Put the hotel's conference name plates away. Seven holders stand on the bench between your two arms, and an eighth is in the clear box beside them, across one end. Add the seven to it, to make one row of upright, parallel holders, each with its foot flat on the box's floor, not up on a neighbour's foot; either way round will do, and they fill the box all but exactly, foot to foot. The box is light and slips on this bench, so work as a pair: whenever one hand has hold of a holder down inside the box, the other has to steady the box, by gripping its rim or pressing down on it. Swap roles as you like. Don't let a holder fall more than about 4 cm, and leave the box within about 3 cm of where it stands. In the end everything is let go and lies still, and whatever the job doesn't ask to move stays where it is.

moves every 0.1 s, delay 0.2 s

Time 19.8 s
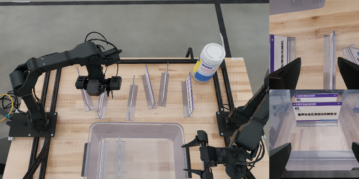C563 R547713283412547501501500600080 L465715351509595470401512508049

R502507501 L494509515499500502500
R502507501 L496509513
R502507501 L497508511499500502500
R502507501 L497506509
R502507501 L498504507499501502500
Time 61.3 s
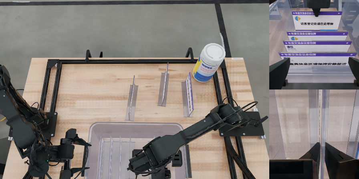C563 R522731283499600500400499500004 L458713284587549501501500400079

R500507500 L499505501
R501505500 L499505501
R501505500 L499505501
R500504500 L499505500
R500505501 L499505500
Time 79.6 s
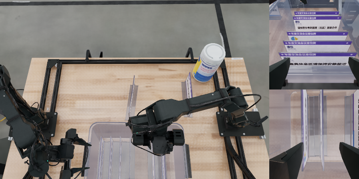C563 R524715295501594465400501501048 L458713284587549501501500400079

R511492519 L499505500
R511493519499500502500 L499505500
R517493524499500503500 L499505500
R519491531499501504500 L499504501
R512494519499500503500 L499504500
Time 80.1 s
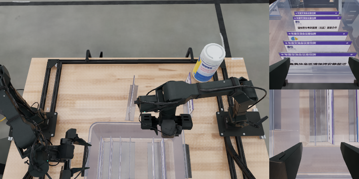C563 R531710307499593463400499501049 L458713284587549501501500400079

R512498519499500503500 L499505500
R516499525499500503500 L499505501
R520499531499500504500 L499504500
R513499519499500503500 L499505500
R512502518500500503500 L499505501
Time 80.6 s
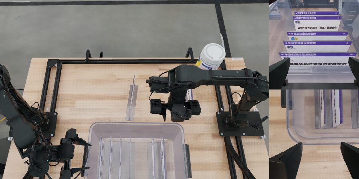C563 R539708320494592461400494502049 L458713284587549501501500400079

R516505524500500504500 L499505501
R520506531499500504500 L499505500
R512503519499500503500 L499505501
R512503519500500503500 L499504501
R515505524501500504500 L499505500
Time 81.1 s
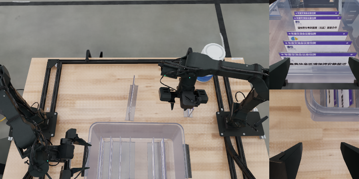C563 R547709332489591460401488501049 L458713284587549501501500400079

R519507531500500504500 L499505500
R512504519 L499505501
R513506519 L499505501
R516508523501500502500 L499505500
R519510530 L499505500
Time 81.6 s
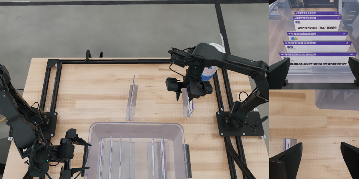C563 R553712344485590459401484501049 L458713284587549501501500400079

R511506519 L499505500
R511509518 L499504501
R514513521500500498500 L499505501
R516514524 L499505501
R512510518500500498500 L499505500
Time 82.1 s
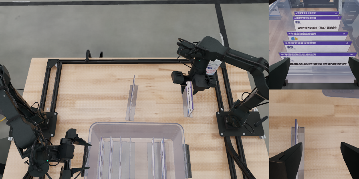C563 R561716355483590460402483502049 L458713284587549501501500400079

R510509514500500498500 L499505500
R508508512500500498500 L499505501
R507507511500500498500 L499505501
R505505509 L499505500
R504504507500500499500 L499505500
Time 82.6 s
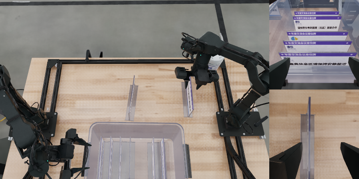C563 R566722363487590459401487502049 L458713284587549501501500400079

R503503506 L499505501
R502503505 L499505501
R502502505500500499500 L499505500
R502502504 L499505501
R501502504 L499505501
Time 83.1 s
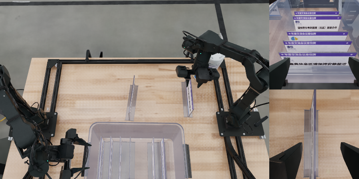C563 R568724366489590459401488502049 L458713284587549501501500400079

R501502504 L499505500
R501501503 L499505501
L499505500
L499505500
L499505500
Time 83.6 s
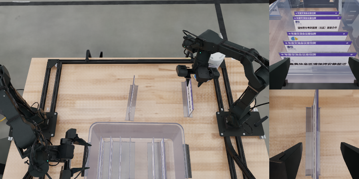C563 R569725367490590458401489502049 L458713284587549501501500400079

L499504501
L499505501
L499505500
L499505501
R500509497500500497482 L499505500
R500518494498500494482 L499505501
R501522494497501493489 L499504500
R501521495497501493500 L499505501
R501518496499500496500 L499505501
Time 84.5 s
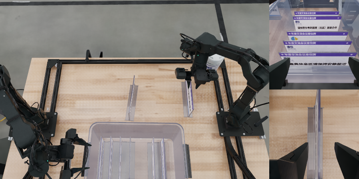C563 R569729366494590457400494501033 L458713284587549501501500400079

R500516498 L499505501
R500510499500501499467 L499505501
R500504500500500500467 L499505500
R500500500500500500480 L499505500
L499505501
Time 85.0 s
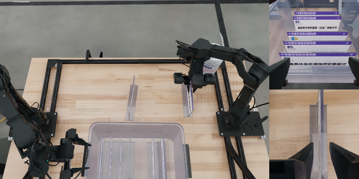C563 R569736365498590456400499502012 L458713284587549501501500400079

L499505501
L499505500
R501490500 L499505500
R500480500 L499505500
R502470498502500506497 L499504501
R505465496503500511497 L499504501
R495463493504500516497 L499505501
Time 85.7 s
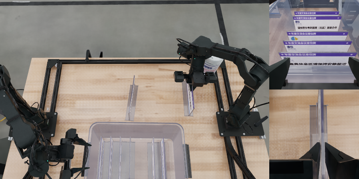C563 R570731365497590457400498503004 L458713284587549501501500400079

R484462490504500518497 L499505500
R476462489504500520497 L499505501
R474463489503500520497 L499506500
R468460489502500518497 L499505500
R463457489501500516497 L499505501
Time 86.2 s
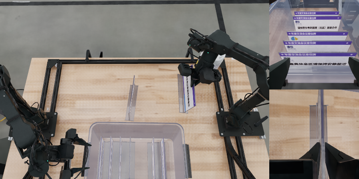C563 R564713361472588462405470501004 L458713284587549501501500400079

R461456490501499513497 L499504501
R461457491500499511497 L499505501
R465463493500500508497 L499505500
R470468494499500506497 L499505500
R484483497 L499505500
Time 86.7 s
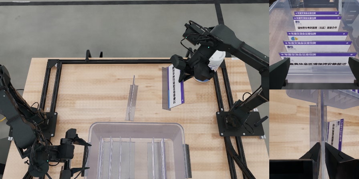C563 R545693356452580463414448500004 L458713284587549501501500400079

R495494498 L499505501
L499505501
L499505501
L499505500
L499505500
L499505500
L499504501
R495500489500500497497 L499504500
R490500478501500495497 L499505500
R487500469500500494497 L499505501
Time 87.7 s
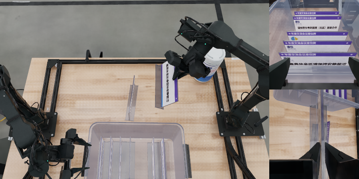C563 R539687354450578462416446501004 L458713284587549501501500400079

R486499467500500495497 L499505501
R486499466500500495497 L499505501
R492499479500500497497 L499505500
R493498479499500497497 L499505500
R491498472499500496497 L499505501
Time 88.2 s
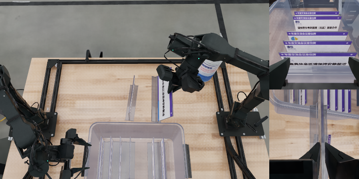C563 R533686339457582463411454500004 L458713284587549501501500400079

R489497464499500495497 L499505501
R493498479499501497497 L499505501
R493499479499500498497 L499505501
R491497472498499497497 L499505501
R489497464498499496497 L499505501
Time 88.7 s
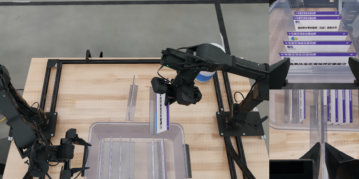C563 R530685326462584462409459501004 L458713284587549501501500400079

R493497478 L499505500
R492499478498499499497 L499505500
R488498473497499500497 L499505500
R486499465497499500497 L499504501
R491499478 L499504500
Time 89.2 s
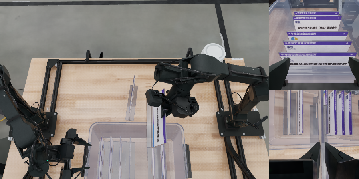C563 R525684313465584459407462500004 L458713284587549501501500400079

R492500479498500499497 L499505500
R489499472497499498497 L499505501
R487498465497498498497 L499505501
R492499479 L499506501
R493506480498500497497 L499505500
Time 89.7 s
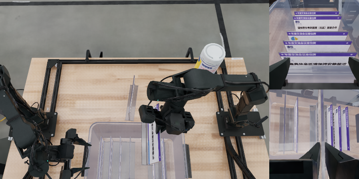C563 R520684298467583455407464501004 L458713284587549501501500400079

R489512475498500496497 L499505500
R487515468498499495497 L499505501
R489522479499500494497 L499505500
R490531489501500493497 L499505500
R491537494501500491497 L499505500
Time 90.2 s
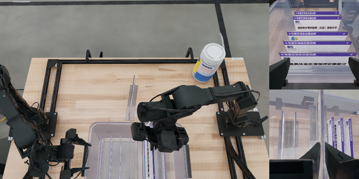C563 R516689285473583452405470501004 L458713284587549501501500400079

R492537495501500491497 L499504500
R493537498501500491497 L499504500
R493537499502500491497 L499504500
R496523499501500494497 L499505501
R496523499501500495497 L499505501
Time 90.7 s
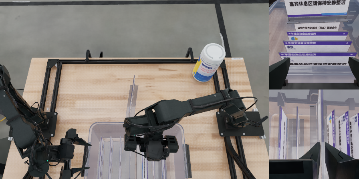C563 R512707283486588454401484500004 L458713284587549501501500400079

R495530499501500495497 L499505501
R494538499501500493497 L499505500
R497524499500500495497 L499505500
R497522499500500496497 L499505501
R496529499501500496497 L499505501
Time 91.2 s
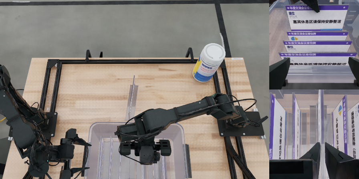C563 R510721282495590456400495500004 L458713284587549501501500400079

R497527499501500496497 L499505501
R499520500 L499505501
R500515500 L499505501
R500514500 L499505500
R500510500 L499506501
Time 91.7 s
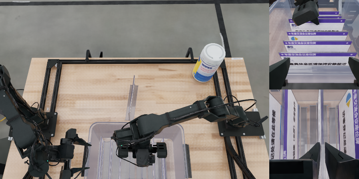C563 R509732282499590456400499501004 L458713284587549501501500400079

R503506500 L499505501
R508505500 L499505501
R514503499 L499505501
R517502499 L499505501
R517502499 L499505500
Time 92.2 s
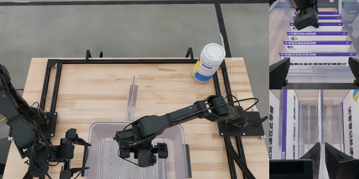C563 R511736282499590456400499500004 L458713284587549501501500400079

R515502500 L499505500
R512503501 L499505500
R507502500 L499504501
R506502500 L499504501
R507502500 L499505500
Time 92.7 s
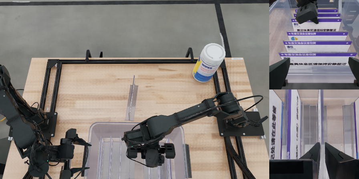C563 R517736282498590456400498500004 L458713284587549501501500400079

R507502500 L499506500
R506502500 L499505500
R506502500 L499505501
R506501500 L499504500
R505502500 L499505501
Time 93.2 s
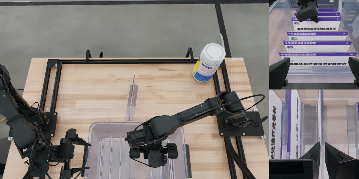C563 R520736282498590456400498500004 L458713284587549501501500400079

R504502500 L499504500
R502502500 L499505501
R502502500 L499505501
R502501499 L499505501
R502502499 L499505500
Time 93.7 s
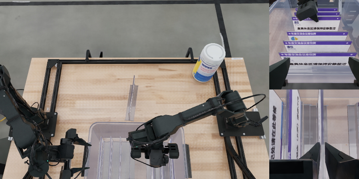C563 R521736282497590456400497501004 L458713284587549501501500400079

R502502500 L499505501
L499505501
L499505500
R498500500500500500517 L499505501
R496500500500500499517 L499505500
R497488500500500499513 L499505500
R497474499 L499505500
R500470500499504502500 L499495501500497501500
R501471500497508504500 L499485501499493502500
R501479500496512504500 L504478509499488503471
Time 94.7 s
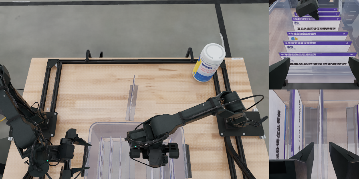C563 R521730282499590456400499501019 L458713284587549501501500400079

R501485500496514504500 L510471517498486502471
R500491500496511504500 L510476516498489501481
R501488500496513505500 L509489515498487501500
R502482501495516506500 L510497517498484502500
R505482501495517505500 L515500526497482502500
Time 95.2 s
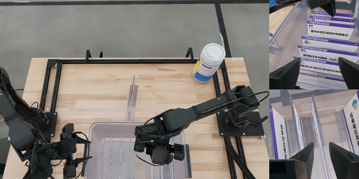C563 R522722282485587453402494520019 L461705289583554516519500402051

R506485501495516505500 L518500531497484502500
R505489500497512504500 L515501525498488501500
R504490500496512504540 L514501524498488501500
R506491501496514504540 L517501528498486501500
R505492501496512504540 L515500526498488501500
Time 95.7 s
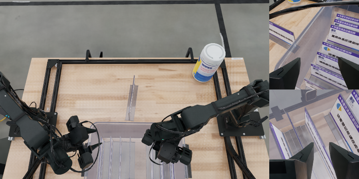C563 R525715282466582453411489545025 L467705302574557535544497410051

R505493501496512504528 L515500525498488501500
R506493501496513505517 L517501528498487502500
R506494500496511504506 L515501526498488502500
R507494500496512504500 L515501525498488501500
R509493500496513504500 L517501528498487501500
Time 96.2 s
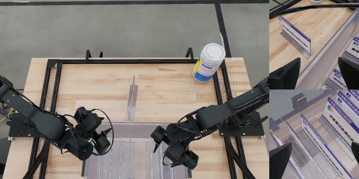C563 R528712282451576457424487564078 L475706316563561549563496423051

R508494500497512504500 L515501525498488501500
R508493502496513504500 L515500525498487501500
R511493501495515505500 L517501529498485502500
R508494501496512504500 L513500523498488501500
R508494501496513504500 L509501516498488501500
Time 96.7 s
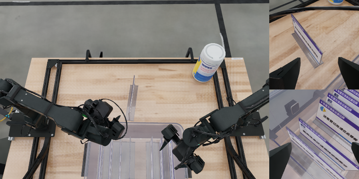C563 R533710282438570464439487578079 L482707329549564559579496439051

R510493501495515505500 L509503515497485502500
R510494501495517506500 L513507524497484502500
R508496502495515505500 L517510529498486501500
R506496501496512504500 L517510527499489501500
R508499501496512504500 L515514524499490501500
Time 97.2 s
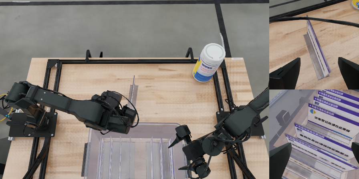C563 R538708282426563477462489592079 L487710340531568567592497460051

R511501501496512504500 L515518524499489501500
R512502501496512504500 L515520525498489501500
R511503501496513504500 L513519523498489501500
R510505501496514504500 L511518519498490501500
R508505501496512504500 L509515515499490501500
